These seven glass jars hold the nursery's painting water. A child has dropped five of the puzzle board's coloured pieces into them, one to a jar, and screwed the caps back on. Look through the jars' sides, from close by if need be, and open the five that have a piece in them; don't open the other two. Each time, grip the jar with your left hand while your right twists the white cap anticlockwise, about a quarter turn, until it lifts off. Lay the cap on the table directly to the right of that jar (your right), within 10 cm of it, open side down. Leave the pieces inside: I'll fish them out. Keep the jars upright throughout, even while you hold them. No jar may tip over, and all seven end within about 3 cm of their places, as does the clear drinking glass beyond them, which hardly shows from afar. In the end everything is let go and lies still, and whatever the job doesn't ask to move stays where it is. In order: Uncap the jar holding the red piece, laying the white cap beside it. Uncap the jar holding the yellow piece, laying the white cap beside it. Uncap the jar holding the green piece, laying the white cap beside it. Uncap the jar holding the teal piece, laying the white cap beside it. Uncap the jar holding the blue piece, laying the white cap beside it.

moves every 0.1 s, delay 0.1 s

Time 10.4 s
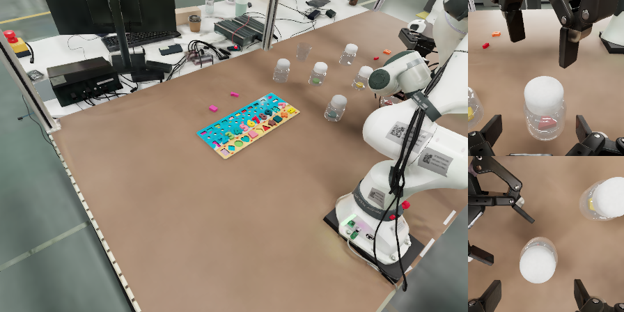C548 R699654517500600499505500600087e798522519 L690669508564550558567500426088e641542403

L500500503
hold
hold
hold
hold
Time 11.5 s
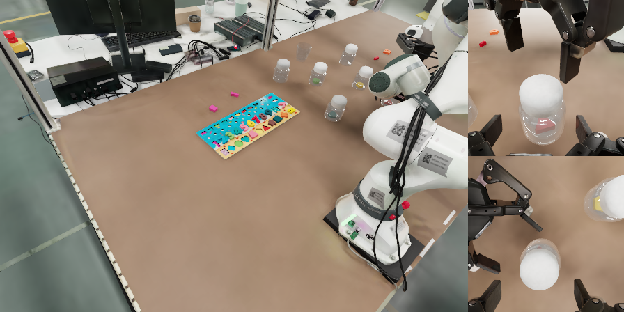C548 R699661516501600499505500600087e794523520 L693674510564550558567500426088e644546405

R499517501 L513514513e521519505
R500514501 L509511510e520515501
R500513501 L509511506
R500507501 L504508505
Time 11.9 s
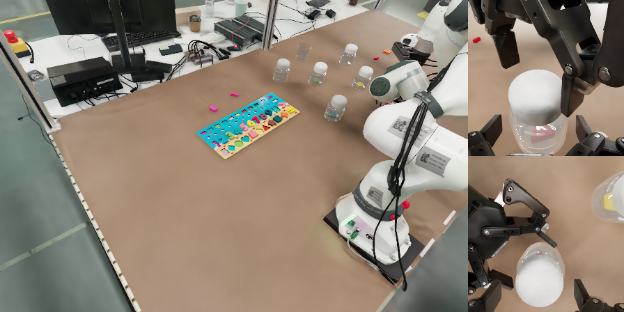C548 R699669515500600499505500600087e788525523 L699680514564550558567500426088e651553408

R500505501 L501504507
R500505501 L503504505
R500507501 L506507505e513510499
R500507501 L504508505e514511498
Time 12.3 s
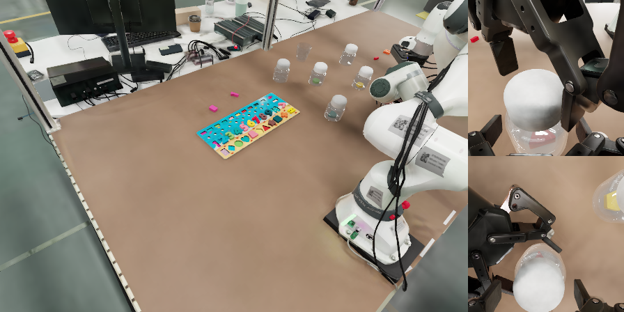C548 R699671515500600500505500600087e786526524 L700682516564550558567500426088e653556409

R500506501 L505506505
R500504501 L504504504
R500501501500500500460 L500502505500500500460
R500498501500500500460 L500503503500500500460
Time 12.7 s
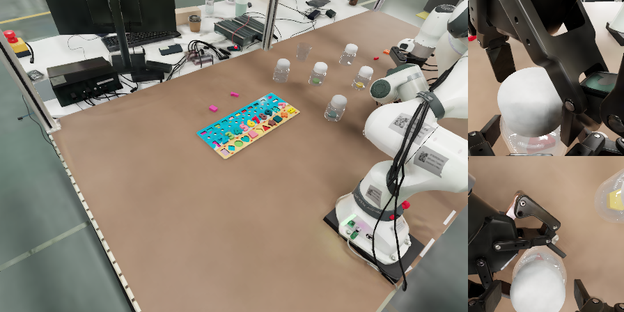C548 R699674515500600500505500600086e784527525 L702684517564550558567500426087e656559409

R500498500500500500460 L501503501499500500460
R502498501500500500460 L501502501499500500460e505503498
R502498501500500500460 L500502500500500500460e505503498
R502499500500500500460 L500502500500500500460
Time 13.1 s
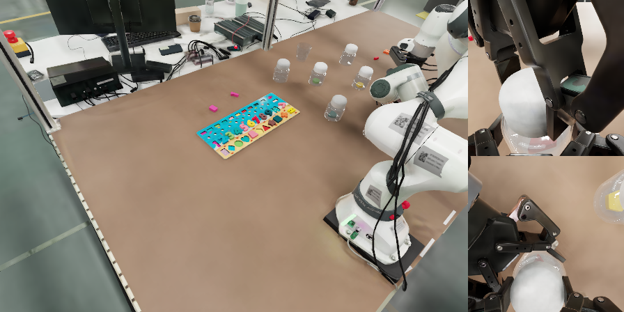C548 R698673516500600500505500600062e784527525 L702684518564550558567500426077e656559409

R501499500500500500460 L500502500
R501499500500500500460 L500502500
L500502500
L500502500
L500502500
R501498500500494500490 L500502501
R501497500500488500490 L499502501
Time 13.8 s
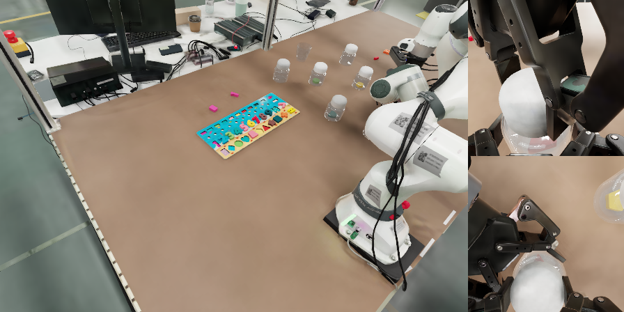C548 R699673516500600500503500600062e784527525 L702684518564550559568500426077e657560408

R500497500500480500490 L499502500
R500497500500474500490 L498502500
R499497500500464500490 L498502500
R499497500500456500490 L498502500
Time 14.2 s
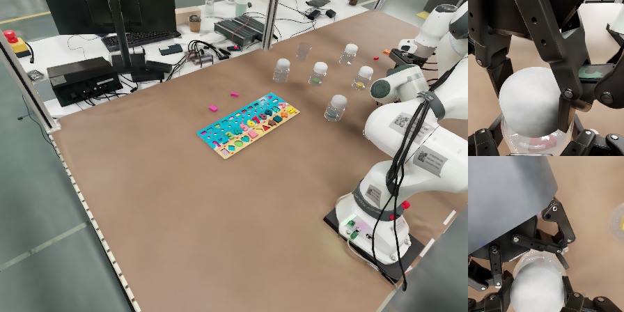C548 R699673516500600500469500595062e784527525 L702684518564549558567499426077e657560408

R499497501500451500490 L498502500
R498498501500448500490 L498503500
R498498501500450500490 L498503499
R498498502500452500490 L498502499
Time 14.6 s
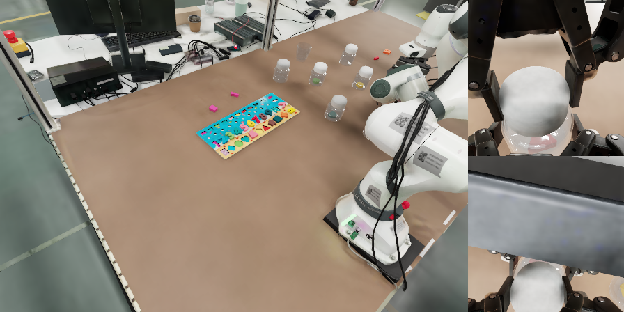C548 R699673515500600500413500549062e785527526 L702684518564549559568500426077e657560408

R498492502500465500490 L498502499
R498486502500478500490 L499502499
R498473501500490500490 L500502499
R499465501 L501502498
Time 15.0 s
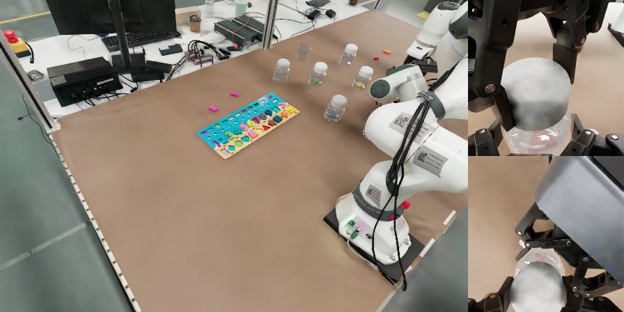C548 R699669515500600500400500505062e787526525 L701684518564550559568500426077e657560408

R499476501 L501502498
R501493501 L501502498
R500505500 L501502498
R498503501 L501502498
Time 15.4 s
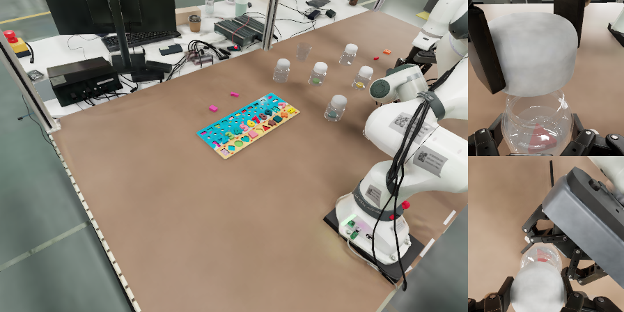C548 R699662515500600500400500505062e793523521 L701684518564550559568500426077e657560408

L501502498
L501502498
L500502498
L500502498
R511498509500505500490 L500502498
R522497518500510500490 L500502498
